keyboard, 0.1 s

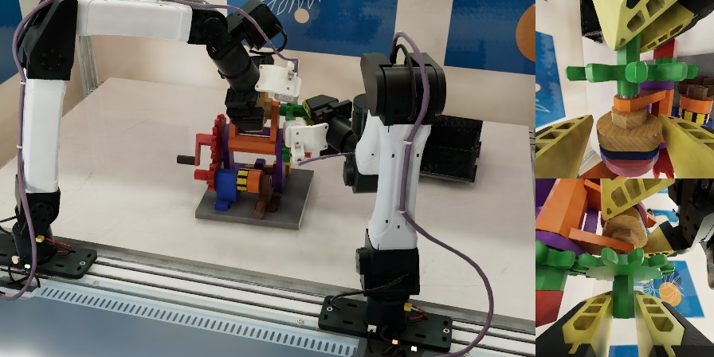R 76 572 1181, -55 -5 83, -1 -100 -7, 22. L -10 566 1193, 34 80 48, -16 56 -81, 79. Camera 756, 0 52 85, 100 0 0

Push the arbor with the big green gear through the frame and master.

R> a2 s1 x22 L> x1
